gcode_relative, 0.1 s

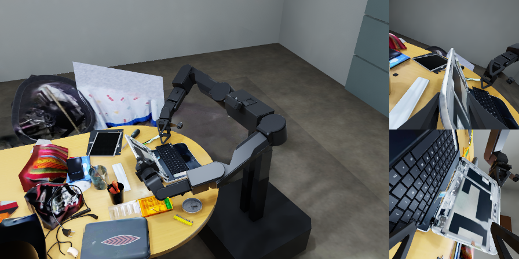R 481 -280 93, 58 73 -36, 24 27 93, 99. L 699 -58 171, -9 -100 0, -93 9 35, 35. Base. Camera 1184 1217 1272, -43 -70 -56, -85 52 0

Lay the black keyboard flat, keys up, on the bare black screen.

T1 G91 G1 X0.8 Y-2.8 Z0.5 A0.6 B-0.7 C0.1 S99.9
T2 G91 G1 X0.0 Y0.0 Z0.0 A0.0 B0.0 C0.0 S35.6
